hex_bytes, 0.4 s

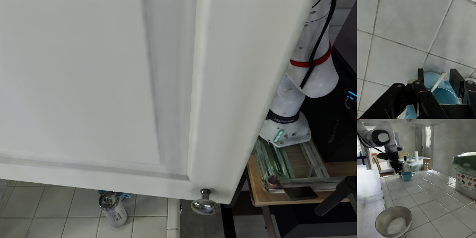R -141 727 393, -16 98 -7, 35 -1 -94, 38. Camera 819, 0 75 66, 100 0 0

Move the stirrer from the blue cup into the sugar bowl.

8027FA8007FC7F6806FFF
